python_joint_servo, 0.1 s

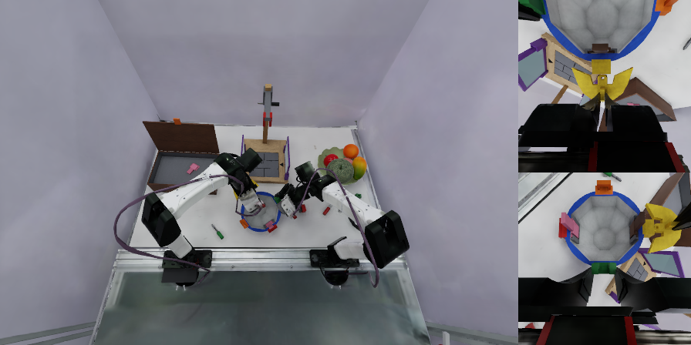R joints 29 78 50 -40 -44 -103, 219 -80 125, -10 74 -67, 67 55 50, 44. L joints -46 94 86 -70 0 102, 270 81 177, 13 -16 -98, -52 83 -21, 8. Camera -132 25 973, 50 -2 -87, -1 -100 2
right.servo_j([0.498, 1.358, 0.879, -0.703, -0.772, -1.797])
right.gripper.move(0.044)
left.servo_j([-0.804, 1.645, 1.505, -1.218, 0.006, 1.781])
left.gripper.move(0.008)

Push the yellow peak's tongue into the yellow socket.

right.gripper.move(0.000)
left.servo_j([-0.809, 1.646, 1.502, -1.212, 0.006, 1.776])
left.gripper.move(0.000)
